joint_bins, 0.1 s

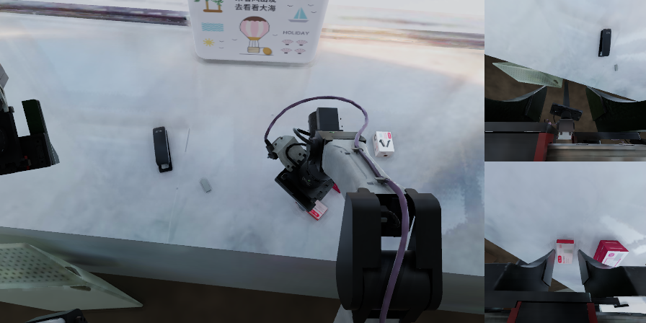R joints 5 111 72 -43 -10 -48, 351 -193 24, 12 19 -97, 81 -59 -2, 50. L joints 18 73 84 -67 0 0, 265 316 267, 53 17 -83, 30 -95 0, 86. Camera 35 -72 770, 47 5 -88, 11 -99 0

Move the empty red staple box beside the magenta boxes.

128 129 129 127 128 128 141 128 128 128 128 128 128 255
